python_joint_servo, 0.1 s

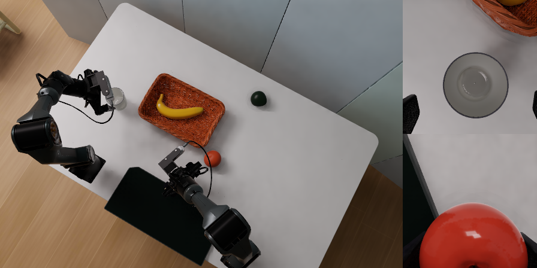R joints 73 106 -51 -6 34 4, 114 -6 58, 5 12 -99, 95 -31 1, 77. L joints 41 80 -35 -35 46 103, 233 366 127, 33 -30 -90, -66 -75 1, 99. Camera 34 -137 1391, 19 11 -98, 50 -86 0
right.servo_j([1.269, 1.855, -0.886, -0.102, 0.591, 0.077])
right.gripper.move(0.077)
left.servo_j([0.709, 1.398, -0.615, -0.614, 0.811, 1.796])
left.gripper.move(0.099)

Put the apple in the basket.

right.servo_j([1.201, 1.804, -1.010, -0.076, 0.762, 0.006])
right.gripper.move(0.072)
left.gripper.move(0.100)
